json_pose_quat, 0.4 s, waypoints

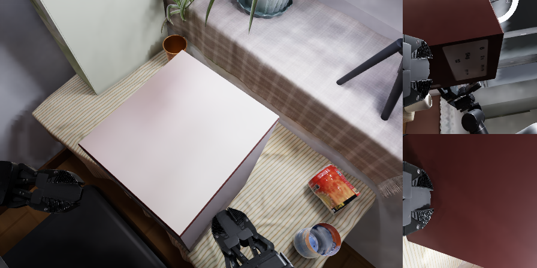R 289 -154 149, 28 85 -44, 95 -32 0, 0. L 122 65 243, 56 -82 11, -80 -57 -17, 0. Camera 189 -185 768, 30 28 -91, 68 -73 0
{"right": {"position": [0.289, -0.154, 0.149], "rotation": [0.309, -0.689, -0.496, -0.429], "gripper": 0.000}, "left": {"position": [0.122, 0.065, 0.243], "rotation": [0.287, 0.562, -0.362, 0.686], "gripper": 0.000}}

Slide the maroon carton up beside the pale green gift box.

{"right": {"position": [0.293, -0.130, 0.154], "rotation": [0.317, -0.682, -0.496, -0.435]}}
